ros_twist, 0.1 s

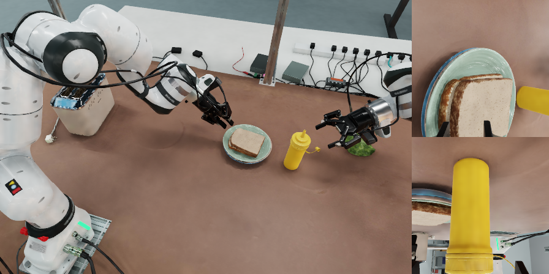R 520 -237 154, -44 79 -43, -87 -49 1, 88. L 532 113 108, 0 -69 -72, -2 -72 69, 36. Camera -185 -17 894, 61 19 -77, 28 -96 -1

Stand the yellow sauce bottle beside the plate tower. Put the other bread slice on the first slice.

right_twist: {linear: {x: 0.000, y: 0.000, z: 0.000}, angular: {x: 0.00, y: 0.00, z: 0.00}}
right_gripper: {position: 0.088}
left_twist: {linear: {x: 0.002, y: 0.074, z: 0.057}, angular: {x: 0.00, y: 0.00, z: 0.00}}
left_gripper: {position: 0.037}
